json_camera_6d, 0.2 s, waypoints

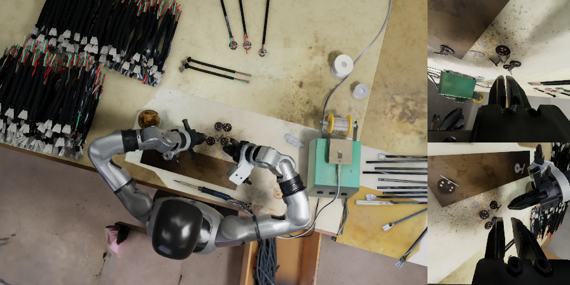R 39 22 1327, -60 -11 79, -68 -45 -58, 12. L -29 -14 1396, 64 -8 77, -42 -88 25, 3. Camera 1452, 0 -10 -99
{"right": {"position": [0.039, 0.022, 1.327], "rotation": [-0.421, 0.885, -0.197, -0.680, -0.452, -0.577], "gripper": 0.012}, "left": {"position": [-0.029, -0.014, 1.396], "rotation": [-0.651, 0.476, 0.591, -0.415, -0.876, 0.247], "gripper": 0.003}}

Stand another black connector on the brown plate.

{"right": {"position": [0.048, 0.026, 1.329], "rotation": [-0.600, 0.748, -0.284, -0.533, -0.639, -0.555], "gripper": 0.012}, "left": {"position": [-0.029, -0.018, 1.409], "rotation": [-0.807, 0.328, 0.492, -0.285, -0.945, 0.162], "gripper": 0.013}}
